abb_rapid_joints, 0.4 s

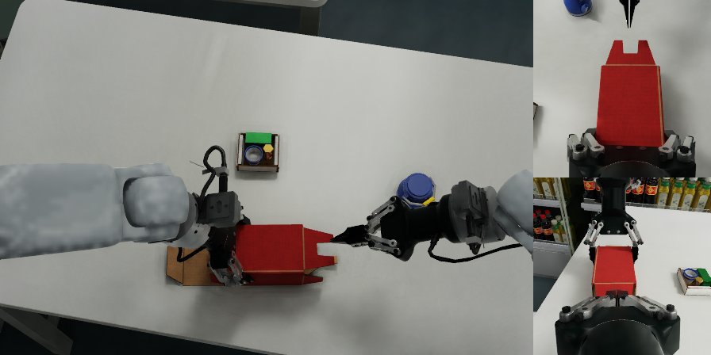R joints 31 34 -93 82 63 17 -56, 463 -128 109, -6 84 -53, 100 8 0, 2. L joints -51 -68 113 -99 -83 18 18, 451 -2 39, 4 -41 -91, -100 -8 0, 79. Camera 104 -50 1204, 38 3 -92, 7 -100 0
T_ROB_R: MoveAbsJ [31.3,34.5,-92.6,81.7,62.6,17.0,-56.2], vmax, fine, tool0;
T_ROB_R: g_MoveTo 1.7;
T_ROB_L: MoveAbsJ [-50.8,-67.7,113.0,-99.3,-83.1,18.3,18.2], vmax, fine, tool0;
T_ROB_L: g_MoveTo 79.1;

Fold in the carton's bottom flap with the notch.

T_ROB_R: MoveAbsJ [30.5,35.5,-92.7,81.8,63.0,17.1,-55.0], vmax, fine, tool0;
T_ROB_R: g_MoveTo 2.5;
T_ROB_L: MoveAbsJ [-50.8,-67.7,113.0,-99.3,-83.1,18.5,18.2], vmax, fine, tool0;
T_ROB_L: g_MoveTo 68.6;
